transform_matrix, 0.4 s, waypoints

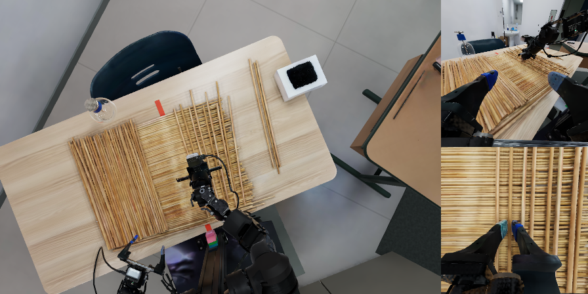R 354 -61 23, 64 -7 -77, -10 -99 0, 6. L 151 188 135, 72 -70 3, -70 -72 3, 91. Camera 314 -139 1356, 4 -2 -100, -39 -92 0
right matrix: 0.765 -0.101 0.635 0.354 -0.076 -0.995 -0.067 -0.061 0.639 0.003 -0.769 0.023; gripper: 0.006
left matrix: -0.004 -0.697 0.717 0.151 0.042 -0.716 -0.697 0.188 0.999 0.027 0.032 0.135; gripper: 0.091

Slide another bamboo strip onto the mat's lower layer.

right matrix: 0.766 -0.098 0.636 0.342 -0.073 -0.995 -0.066 -0.061 0.639 0.004 -0.769 0.024; gripper: 0.018
